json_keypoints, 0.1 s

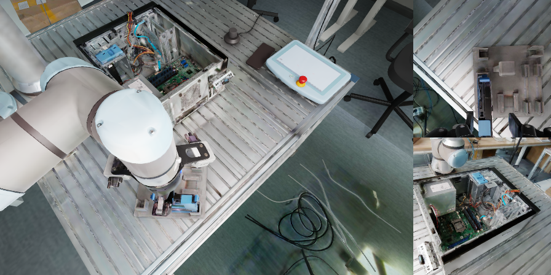R 221 -469 211, 0 0 -100, 72 69 0, 50. Camera 195 -617 728, 31 33 -89, 74 -67 0
{"arm": {"points": [221.1, -469.5, 331.4, 195.5, -493.3, 211.3, 246.2, -444.9, 211.4]}}

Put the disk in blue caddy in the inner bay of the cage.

{"arm": {"points": [215.9, -476.5, 320.1, 191.4, -501.4, 200.1, 240.5, -451.1, 200.2]}}
